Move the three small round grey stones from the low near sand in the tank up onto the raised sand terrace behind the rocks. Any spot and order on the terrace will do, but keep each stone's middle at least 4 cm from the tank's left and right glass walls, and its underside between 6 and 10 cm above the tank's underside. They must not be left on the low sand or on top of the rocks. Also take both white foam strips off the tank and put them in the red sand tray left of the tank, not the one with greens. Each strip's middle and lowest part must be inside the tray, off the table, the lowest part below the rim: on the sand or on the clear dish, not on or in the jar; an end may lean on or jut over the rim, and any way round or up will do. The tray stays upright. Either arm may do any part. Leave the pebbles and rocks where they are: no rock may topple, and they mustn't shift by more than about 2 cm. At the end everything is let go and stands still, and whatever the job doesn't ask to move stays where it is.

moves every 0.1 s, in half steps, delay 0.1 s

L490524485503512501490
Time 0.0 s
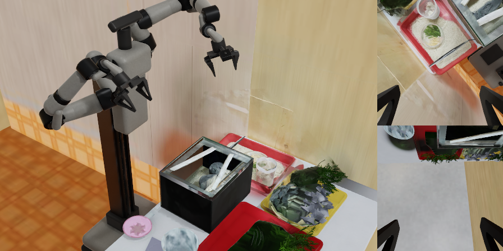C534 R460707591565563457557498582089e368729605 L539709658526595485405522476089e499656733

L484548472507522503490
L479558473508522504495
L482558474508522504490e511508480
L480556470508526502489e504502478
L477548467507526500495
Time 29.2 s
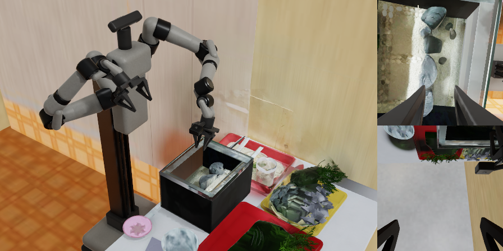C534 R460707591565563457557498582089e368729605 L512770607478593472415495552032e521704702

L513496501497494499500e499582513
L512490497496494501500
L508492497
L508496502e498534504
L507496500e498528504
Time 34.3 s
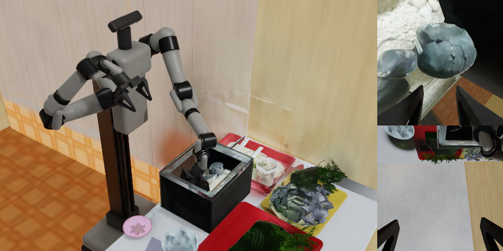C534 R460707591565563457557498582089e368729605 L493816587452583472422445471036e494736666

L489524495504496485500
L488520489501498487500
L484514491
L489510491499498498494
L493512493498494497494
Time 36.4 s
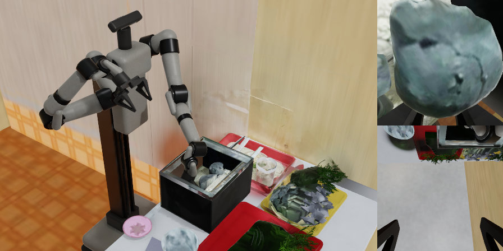C534 R460707591565563457557498582089e368729605 L488825586463589473419455464030e489738664

L495506496e498500497
L496508498
L489508498498500501495
L490508500498500501495
L495508503501500502494e501494497
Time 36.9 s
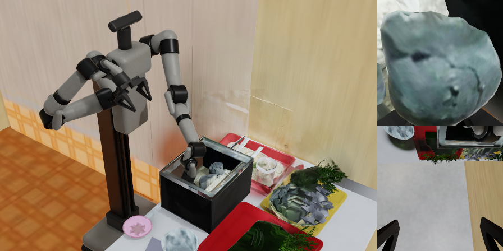C534 R460707591565563457557498582089e368729605 L487826584462588472419454465027e488738663

L505504504502500499494e502492496
L503506505501500497494
L505504504502500499495
L506506505502498499495
L506506505502500496507
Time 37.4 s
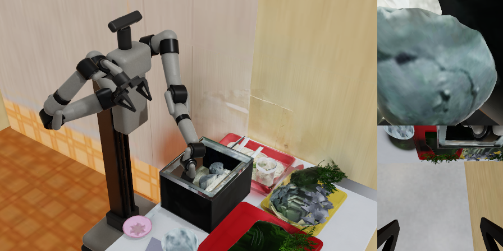C534 R460707591565563457557498582089e368729605 L487826584461588471419453465023e488737662

L506506505
L505506504
L503506505
L500500500500500500500
hold
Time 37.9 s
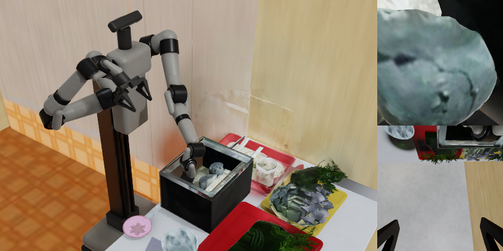C534 R460707591565563457557498582089e368729605 L487826584462588471419453464023e488737662

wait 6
L501500502
L501496502
L502496503
L502496503
L504494502
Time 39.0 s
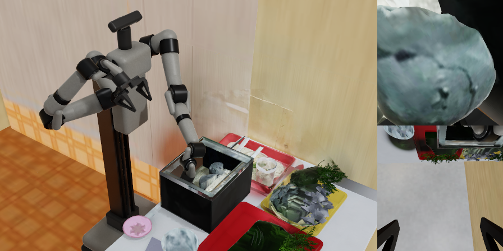C534 R460707591565563457557498582089e368729605 L487826584462588471419453464023e489737663

L501492502
L504488502
L504488502
L510484508502504499507
L515478514503508501500
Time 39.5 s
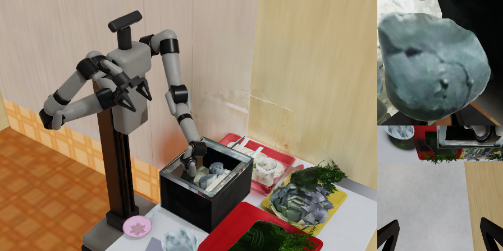C534 R460707591565563457557498582089e368729605 L487824584462588471419453465020e490738665

L530468516497510499507
L539462514493512500500
L500500500500500500507
L500500500500500500500
L486492497498504504507
